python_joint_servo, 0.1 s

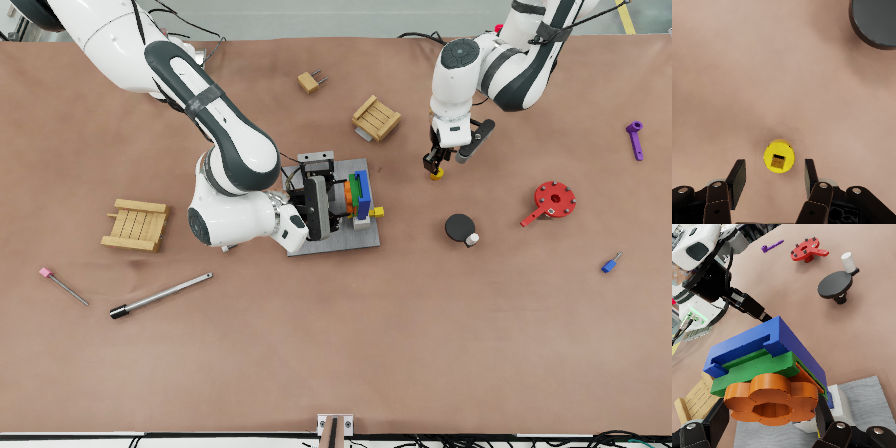R joints 22 42 15 -87 55 119 -81, 481 35 170, -41 72 -56, 86 10 -50, 74. L joints -77 4 39 -154 20 156 -104, 339 297 70, 12 13 -98, 74 -67 0, 54. Camera 827 30 932, -34 -2 -94, 0 100 -2
right.servo_j([0.392, 0.737, 0.262, -1.525, 0.953, 2.082, -1.411])
right.gripper.move(0.074)
left.servo_j([-1.352, 0.067, 0.684, -2.695, 0.349, 2.730, -1.817])
left.gripper.move(0.054)

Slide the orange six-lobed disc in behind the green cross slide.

right.gripper.move(0.034)
left.servo_j([-1.334, 0.147, 0.657, -2.691, 0.250, 2.805, -1.760])
left.gripper.move(0.053)
